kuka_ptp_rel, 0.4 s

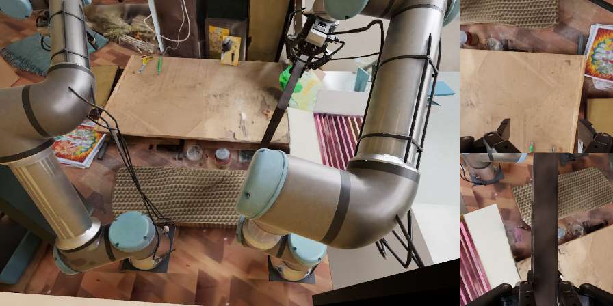R joints 74 -99 74 -66 -81 4, 429 -201 486, 7 15 -99, 33 93 16, 27. L joints 112 -65 53 -84 -106 17, 621 568 383, 20 -22 -96, -5 97 -23, 88. Camera -197 -24 924, 57 1 -82, 6 -100 3

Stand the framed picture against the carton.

R: PTP_REL {A1 -10.42, A2 2.70, A3 -2.85, A4 -0.61, A5 -5.93, A6 -15.09}
R: GRIP(0.3)
